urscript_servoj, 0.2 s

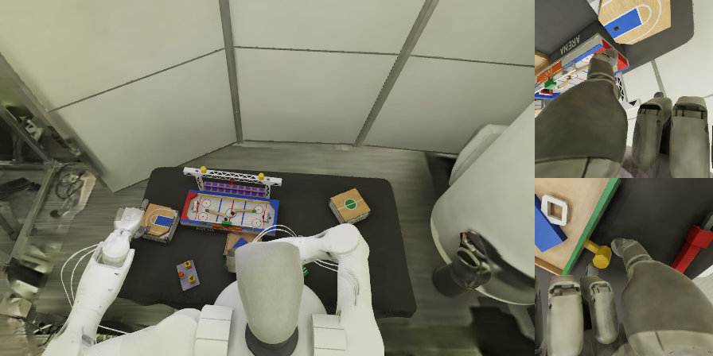R joints 91 -5 -32 97 -124 19 -8, 311 129 32, 33 -9 -94, -26 -97 0, 32, tips -51 -70 198, -47 -109 198, -28 -73 99, -8 -77 94, 10 -84 84. L joints 116 -112 -32 110 -119 -1 -3, 409 496 217, 49 13 -87, 84 21 50, 74, tips -60 51 197, -59 138 196, -28 77 99, -7 79 94, 11 85 83. Camera -85 15 1320, 54 2 -84, 7 -100 2
servoj([1.5938, -0.0797, -0.5529, 1.6981, -2.1637, 0.3322, -0.1368]) # right
rq_move(169) # right
set_thumb([-0.051, -0.070, 0.198]) # right
set_index([-0.047, -0.109, 0.198]) # right
set_middle([-0.028, -0.073, 0.099]) # right
set_ring([-0.008, -0.077, 0.094]) # right
set_little([0.010, -0.084, 0.084]) # right
servoj([2.0209, -1.9461, -0.5555, 1.9212, -2.0736, -0.0197, -0.0586]) # left
rq_move(57) # left
set_thumb([-0.060, 0.051, 0.197]) # left
set_index([-0.059, 0.138, 0.196]) # left
set_middle([-0.028, 0.077, 0.099]) # left
set_ring([-0.007, 0.079, 0.094]) # left
set_little([0.011, 0.085, 0.083]) # left

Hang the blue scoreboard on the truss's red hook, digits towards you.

servoj([1.6077, -0.0855, -0.5402, 1.7229, -2.1521, 0.3482, -0.1393]) # right
rq_move(163) # right
set_index([-0.046, -0.108, 0.197]) # right
servoj([2.0093, -1.9581, -0.5498, 1.9560, -2.0983, -0.0099, -0.0563]) # left
rq_move(50) # left
set_thumb([-0.060, 0.052, 0.197]) # left
